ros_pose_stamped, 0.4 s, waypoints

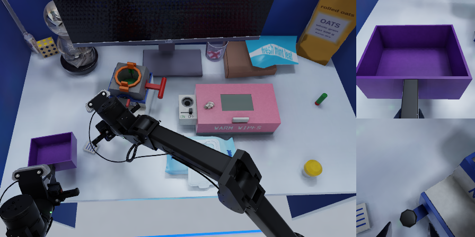R 404 194 95, 52 49 -70, 68 -73 0, 33. L 223 334 120, 84 12 -52, 14 -99 0, 14. Camera 7 20 851, 46 -5 -89, -6 -100 2
right_pose: {position: {x: 0.4037, y: 0.1939, z: 0.0947}, orientation: {x: -0.859, y: -0.337, z: -0.358, w: 0.143}}
right_gripper: {position: 0.0333}
left_pose: {position: {x: 0.2227, y: 0.3343, z: 0.1196}, orientation: {x: -0.870, y: -0.062, z: -0.487, w: 0.037}}
left_gripper: {position: 0.0138}

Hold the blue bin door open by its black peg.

right_pose: {position: {x: 0.4139, y: 0.2037, z: 0.0793}, orientation: {x: -0.859, y: -0.341, z: -0.354, w: 0.143}}
right_gripper: {position: 0.0326}
left_pose: {position: {x: 0.2224, y: 0.3342, z: 0.1196}, orientation: {x: -0.870, y: -0.061, z: -0.487, w: 0.036}}
left_gripper: {position: 0.0000}
